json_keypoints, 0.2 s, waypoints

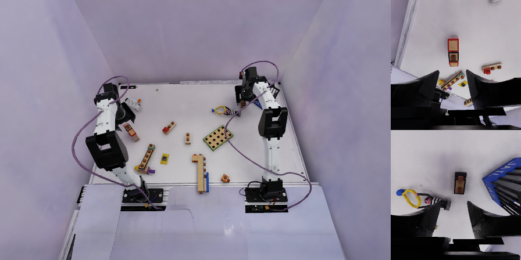R 540 -257 74, 42 5 -91, 9 -100 -2, 72. L 336 411 149, 23 20 -95, 66 -75 0, 70. Camera -178 27 953, 51 1 -86, 0 -100 -2
{"right": {"points": [490.3, -263.2, 182.7, 536.5, -211.2, 74.6, 544.4, -303.0, 73.1]}, "left": {"points": [308.9, 387.4, 263.9, 365.7, 377.0, 149.4, 306.1, 444.8, 149.2]}}

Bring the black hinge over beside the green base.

{"right": {"points": [497.1, -270.6, 185.5, 552.6, -222.1, 80.3, 556.6, -313.6, 80.1]}, "left": {"points": [308.8, 387.5, 263.9, 365.7, 376.9, 149.4, 305.9, 444.9, 149.2]}}
